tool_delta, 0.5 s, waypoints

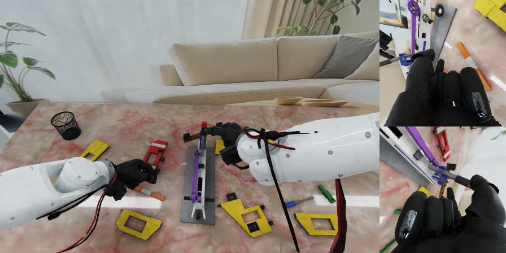R 73 492 423, -86 11 49, -41 -73 -55, 45, tips -11 -127 195, 2 -179 192, -26 -133 97, -14 -131 88, 7 -125 77. L -107 598 328, 93 30 -21, -11 78 62, 23, tips -41 134 191, -33 150 184, -41 124 94, -31 126 85, -12 122 85. Camera 689, 1 73 68, 100 -1 0

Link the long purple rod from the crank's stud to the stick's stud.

R533465480490529458503t500500500i500500500r500500500 L528497462485541545508t497498501i499503501r500500500
